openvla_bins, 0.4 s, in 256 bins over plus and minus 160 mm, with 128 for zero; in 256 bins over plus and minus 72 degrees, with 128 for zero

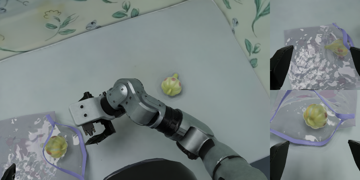R -133 92 610, -69 52 51, -42 -85 31, 80. L -301 167 511, 2 -56 83, 100 -3 -4, 82. Camera 713, 0 -32 -95

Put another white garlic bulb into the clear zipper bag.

154 114 140 135 126 122 254 128 128 128 128 128 128 255
